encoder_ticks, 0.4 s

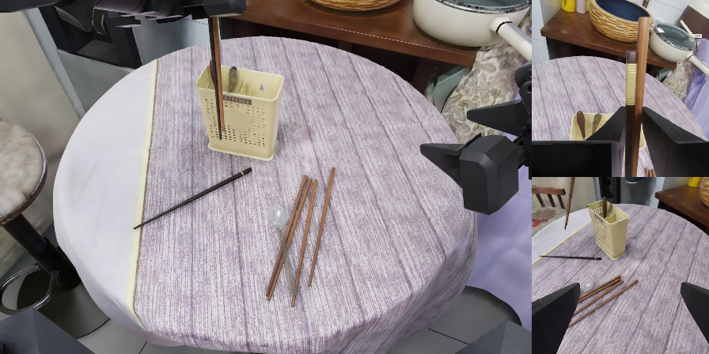R joints -19 45 53 -38 0 0, 209 -204 265, 66 56 -50, 64 -77 0, 86. L joints 20 94 95 -30 -9 -23, 397 92 319, 77 -42 -48, -32 -90 28, 10. Camera -95 2 550, 63 1 -77, 2 -100 1
1829,2556,2646,1613,2045,2049,86,2279,3113,3126,1706,1947,1782,10

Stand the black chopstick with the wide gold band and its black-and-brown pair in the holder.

1829,2556,2646,1613,2045,2049,86,2348,3177,3065,2063,1917,1942,0
